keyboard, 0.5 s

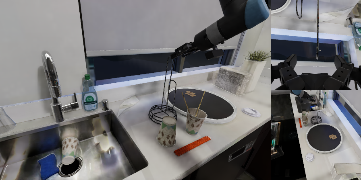R 204 97 621, -50 58 65, -79 0 -61, 77. Camera 457, 1 41 91, 100 -3 0

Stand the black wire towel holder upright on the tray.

> a8 f8 w9 x13
